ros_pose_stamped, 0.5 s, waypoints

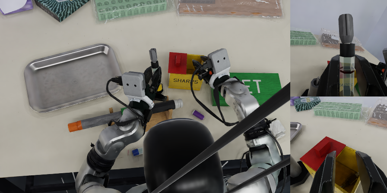R 427 -143 135, 89 38 -25, 38 -92 -4, 25. L 343 1 232, 89 -46 3, -44 -83 33, 18. Camera -104 74 908, 48 -5 -87, -11 -99 0
right_pose: {position: {x: 0.4273, y: -0.1434, z: 0.1349}, orientation: {x: -0.779, y: -0.143, z: -0.596, w: 0.133}}
right_gripper: {position: 0.0252}
left_pose: {position: {x: 0.3429, y: 0.0012, z: 0.2323}, orientation: {x: 0.696, y: -0.051, z: 0.658, w: 0.284}}
left_gripper: {position: 0.0177}

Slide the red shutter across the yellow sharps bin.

right_pose: {position: {x: 0.4150, y: -0.1075, z: 0.1271}, orientation: {x: -0.815, y: -0.041, z: -0.576, w: 0.047}}
right_gripper: {position: 0.0264}
left_gripper: {position: 0.0000}
